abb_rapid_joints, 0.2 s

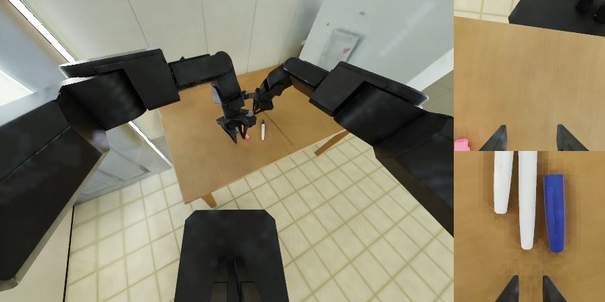R joints -67 17 69 -42 -25 66 35, 694 -117 29, 13 26 -96, 99 8 15, 16. L joints 74 -11 -84 70 21 -86 -6, 491 -22 90, -42 -28 -86, -55 83 0, 33. Torso joints 100. Base. Camera 220 25 470, 50 -1 -87, -1 -100 0
T_ROB_R: MoveAbsJ [-67.2,17.0,68.8,-42.4,-24.6,65.7,35.4], vmax, fine, tool0;
T_ROB_R: g_MoveTo 15.8;
T_ROB_L: MoveAbsJ [73.6,-10.6,-83.7,69.7,20.5,-86.5,-6.4], vmax, fine, tool0;
T_ROB_L: g_MoveTo 33.5;
Set_torso [100.0];
Set_base [0.0,0.0,0.0];

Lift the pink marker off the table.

T_ROB_R: MoveAbsJ [-67.1,16.3,69.5,-40.6,-22.9,65.6,33.3], vmax, fine, tool0;
T_ROB_R: g_MoveTo 16.1;
T_ROB_L: g_MoveTo 35.1;
